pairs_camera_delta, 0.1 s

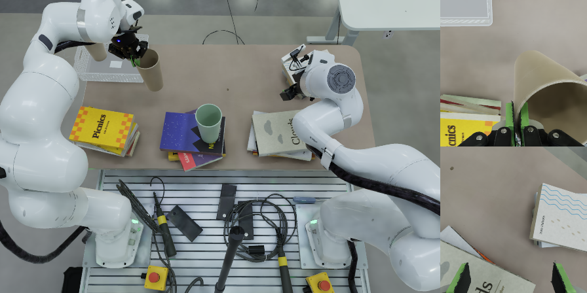R 258 -211 1114, -11 -16 98, 83 -56 0, 87. L -291 -293 1117, 9 39 92, 100 -4 -8, 8. Camera 1171, 0 -40 -92

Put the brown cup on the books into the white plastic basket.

L: position x=-16 y=-28 z=+12 rotation rx=-0.2 ry=-0.2 rz=+0.2 grip=-7
